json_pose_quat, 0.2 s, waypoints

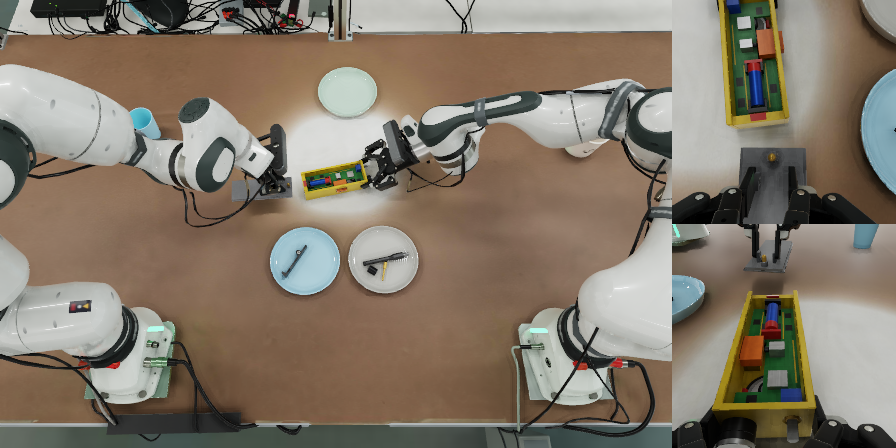R 451 -43 20, -17 83 -53, 98 21 1, 71. L 392 177 84, 0 -35 -94, -100 -8 3, 31. Camera -91 17 1055, 35 1 -94, 0 -100 -1
{"right": {"position": [0.451, -0.043, 0.020], "rotation": [0.374, -0.550, -0.681, -0.307], "gripper": 0.071}, "left": {"position": [0.392, 0.177, 0.084], "rotation": [0.129, 0.725, -0.666, 0.120], "gripper": 0.031}}

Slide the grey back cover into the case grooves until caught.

{"right": {"position": [0.456, -0.048, 0.010], "rotation": [0.372, -0.556, -0.677, -0.306], "gripper": 0.030}, "left": {"position": [0.401, 0.164, 0.078], "rotation": [0.120, 0.736, -0.655, 0.122], "gripper": 0.000}}
